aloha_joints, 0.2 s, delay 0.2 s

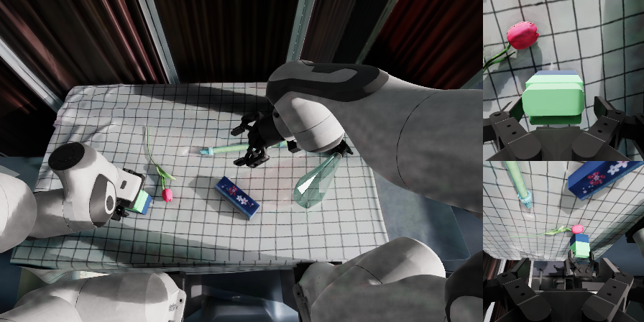R joints 30 -14 -15 -154 66 130 7, 368 -12 220, -3 76 -65, -100 -4 0, 85. L joints 4 -12 14 -176 11 164 69, 280 322 73, 0 0 -100, -96 28 0, 85. Camera 37 -19 868, 41 -1 -91, -5 -100 -1
[0.075, -0.218, 0.239, -3.069, 0.197, 2.859, 1.198, 1.00, 0.515, -0.242, -0.268, -2.691, 1.159, 2.267, 0.122, 1.00]

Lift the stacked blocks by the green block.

[0.027, -0.141, 0.267, -3.046, 0.144, 2.905, 1.224, 1.00, 0.515, -0.245, -0.268, -2.697, 1.159, 2.268, 0.124, 1.00]
